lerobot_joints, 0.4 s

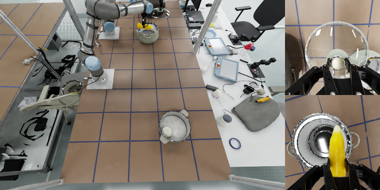R joints 133 -55 68 -103 -92 55, 449 214 190, 0 0 -100, -23 -97 0, 42. L joints -70 -111 -82 -77 90 20, 643 471 238, 0 0 -100, 1 -100 0, 46. Camera 419 -1111 1005, 0 48 -88, 100 -1 -1
{"right_j1.pos": 132.7, "right_j2.pos": -55.1, "right_j3.pos": 67.8, "right_j4.pos": -103.3, "right_j5.pos": -91.5, "right_j6.pos": 55.2, "right_grip.pos": 48, "left_j1.pos": -69.7, "left_j2.pos": -110.6, "left_j3.pos": -81.8, "left_j4.pos": -76.9, "left_j5.pos": 89.6, "left_j6.pos": 19.8, "left_grip.pos": 53}

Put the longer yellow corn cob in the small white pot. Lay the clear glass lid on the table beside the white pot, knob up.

{"right_j1.pos": 133.0, "right_j2.pos": -51.0, "right_j3.pos": 61.8, "right_j4.pos": -101.4, "right_j5.pos": -91.5, "right_j6.pos": 55.5, "right_grip.pos": 2, "left_j1.pos": -68.5, "left_j2.pos": -113.8, "left_j3.pos": -82.0, "left_j4.pos": -73.7, "left_j5.pos": 89.6, "left_j6.pos": 20.9, "left_grip.pos": 7}
